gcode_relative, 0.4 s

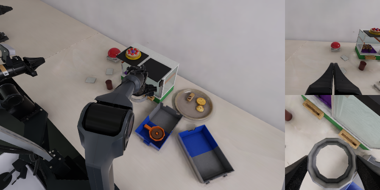R 393 -81 116, 29 27 -92, 65 -76 -1, 88. L 180 313 242, 97 4 -23, 4 -100 -1, 0. Camera 44 -403 698, 48 40 -78, 65 -76 0

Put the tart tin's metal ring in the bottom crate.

T1 G91 G1 X8.7 Y-44.9 Z0.1 A0.2 B-0.4 C-2.3 S83.4
